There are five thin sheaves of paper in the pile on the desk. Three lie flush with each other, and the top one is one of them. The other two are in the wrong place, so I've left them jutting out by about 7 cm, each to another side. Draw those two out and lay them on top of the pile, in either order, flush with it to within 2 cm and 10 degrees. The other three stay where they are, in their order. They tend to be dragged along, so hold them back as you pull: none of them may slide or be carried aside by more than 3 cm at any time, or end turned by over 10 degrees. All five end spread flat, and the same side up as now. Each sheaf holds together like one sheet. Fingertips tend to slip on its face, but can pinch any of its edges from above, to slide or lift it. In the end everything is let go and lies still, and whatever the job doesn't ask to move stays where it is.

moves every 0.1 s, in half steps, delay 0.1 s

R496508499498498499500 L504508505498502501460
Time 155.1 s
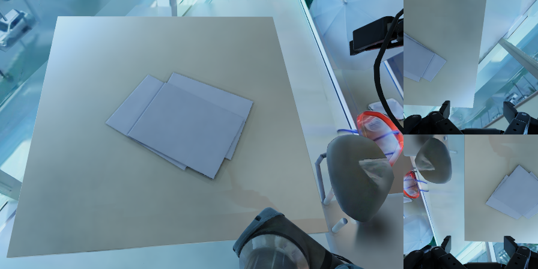C563 R578582333495588547401501488088 L406581313491588547401499484087

R490516501498494499500 L509516510496504501460
R477540500495486495500 L522542527492510502460
R465562502490478494500 L535564542488514501490
R444596501487468491500 L553598562484522502463
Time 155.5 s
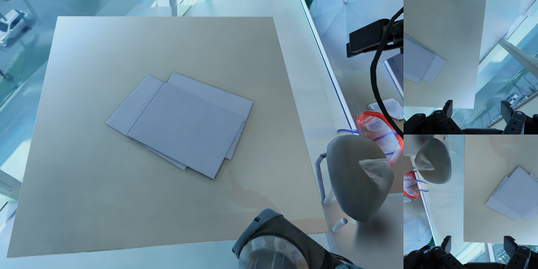C563 R576584333495589546401502485088 L407583315492588546401498486072

R430622501482462488500 L568622578480526504480
R415646501479454485500 L580644592476532503495
R405660502477448484500 L586658598472536504500
R401670501474442482500 L590666603470540504500
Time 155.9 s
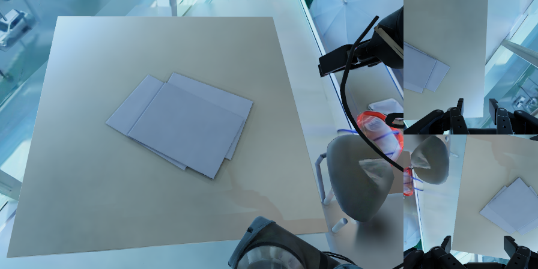C563 R569597333492592539405505471088 L414596323495592540400496496044

R397674502474438480500 L592670605468542505500
R396676500472434481500 L592672605466544505500
R396678500472434481500 L592672605466546505500
R396678499472434481500 L593672607466546505500
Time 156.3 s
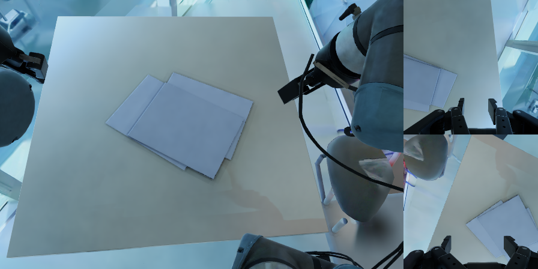C563 R557617334491596527415507447088 L425616336499596528401495514043

R396678499472434481500 L593670607466546505500
R396678499474438480500 L593670609468542505500
R396678499474440482500 L593670609470540504500
R396680499477448484500 L593672609474536503500
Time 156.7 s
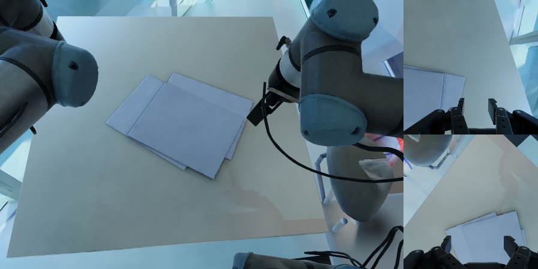C563 R544639334493599513433505426088 L436637349500599514406496533043

R398680500479452485500 L593672609476532503500
R408678499484462488500 L587674600480526502500
R418674498487470489500 L581674593484520502500
R439656499492480494500 L562662572490514501500
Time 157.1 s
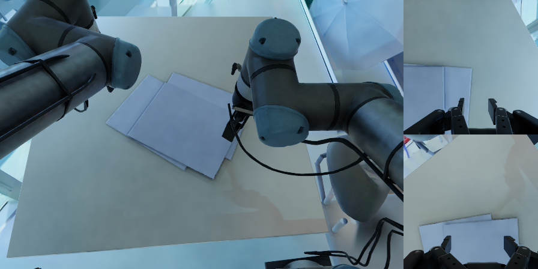C563 R532660334498600503450502414088 L446657362500600504411499545043

R456640498495486495500 L546648553494510502500
R472608498497492497500 L530618533498506501500
R485584498 L518592520
R493554498 L509560510
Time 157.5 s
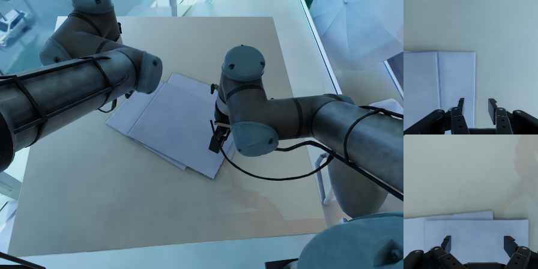C563 R526677334500600501456500410088 L453675369500600500413500549043

R498532499 L505538503
R498518499 L502522501
R499510498 L502512499
R499506498 L502506499
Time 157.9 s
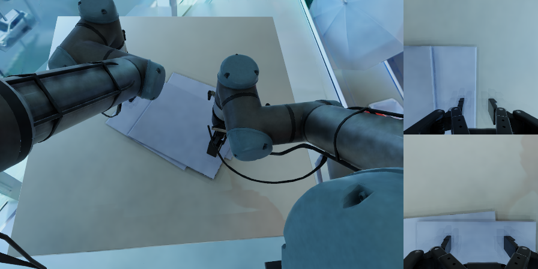C563 R525682334500600500456500410088 L453680370500600501413500550043

L500504500
hold
hold
hold
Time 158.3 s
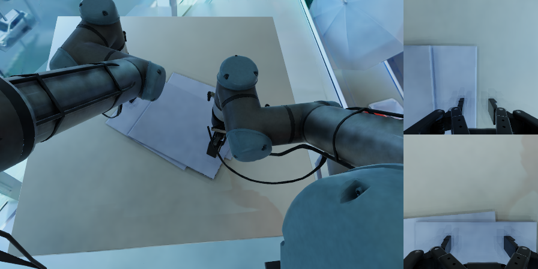C563 R525682334500600500456500410088 L454681370500600500413500550043

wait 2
L500500500
R500502500 L502502501
R500504500
R500506500 L504504501
R502508499 L504504501
R502508499 L505504503
R502508499 L505506503
R502508499 L505506503
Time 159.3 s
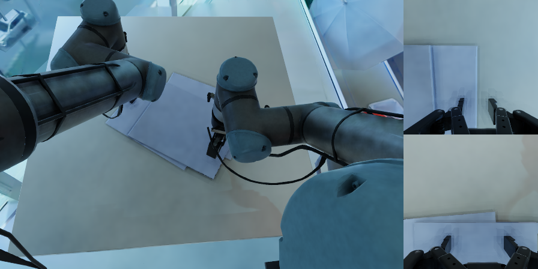C563 R525683334500600500456500410088 L454682370500600500413500550043

R502508499 L505506503
R502508499 L505506503
R502508499 L505506503
R502508499 L505504503
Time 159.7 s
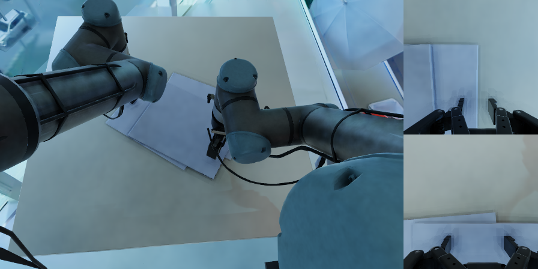C563 R525684334500600500456500410088 L454682370500600500413500550043

R502508499 L505504503
R502508499 L503502503
R501510502 L503502503
R501510502
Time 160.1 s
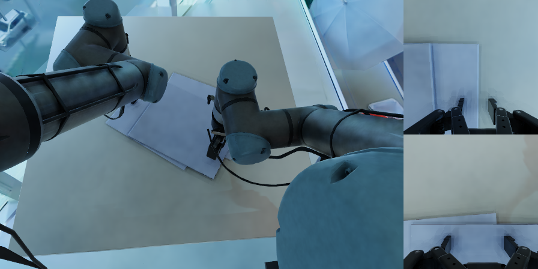C563 R526685334500600500456500410088 L455683370500600500413500550043

R501510502
R500508500
R500508500
R502508499
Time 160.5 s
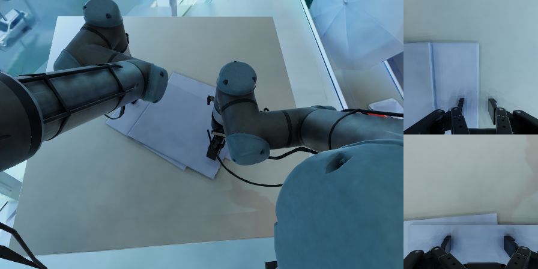C563 R526686334500600500456500410088 L455683370500600500413500550043

R500500500
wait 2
R500496500
R500494500
R500492500
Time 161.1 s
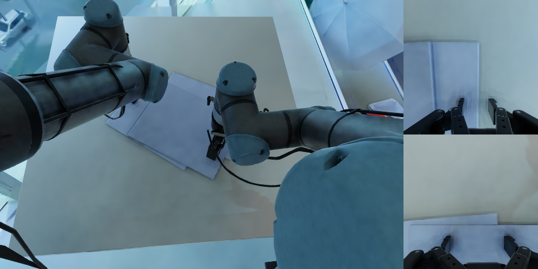C563 R526686334500600500456500410088 L455683370500600501413500550043

R500492500
R501494502
R501498502 L500504500500500500460
R501504502 L500508500498500501460
